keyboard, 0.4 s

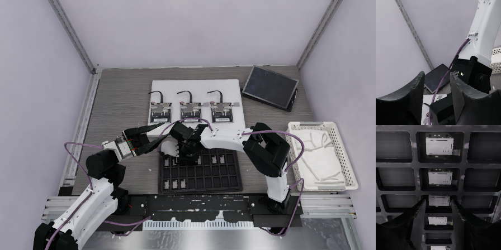R -18 939 358, -33 94 -2, -6 0 100, 32. L -92 613 334, 85 -48 23, 44 39 -81, 33. Camera 963, -2 87 50, 100 2 0

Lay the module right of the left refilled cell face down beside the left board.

R> d2 f5 s1 l1 x1
